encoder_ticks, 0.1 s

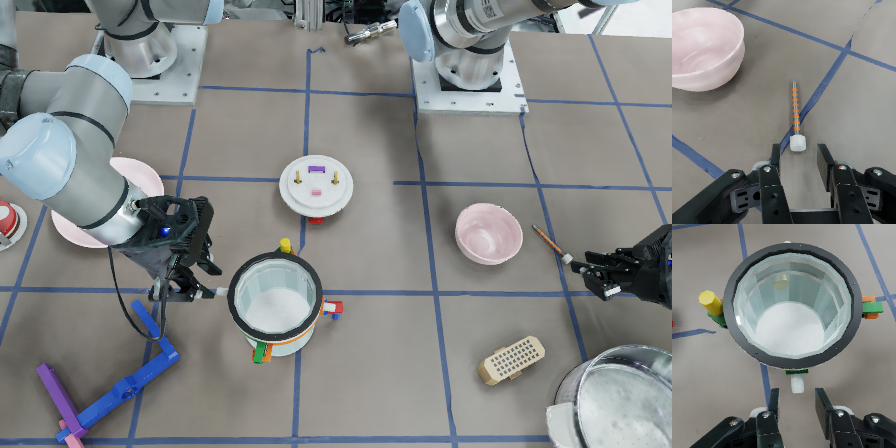R joints 89 -70 104 -129 -66 -81, 588 -136 127, 7 41 -91, 98 -17 -1, 34. L joints -60 -132 -79 -103 88 -182, 504 506 38, -58 -38 -72, -55 84 0, 34. Camera 876 14 801, -50 5 -86, 1 100 5
3065,1249,3236,580,1299,1132,34,1369,545,1149,879,3055,-22,34

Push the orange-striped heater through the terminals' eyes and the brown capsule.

3065,1249,3236,580,1299,1132,34,1368,551,1109,912,3056,-23,34
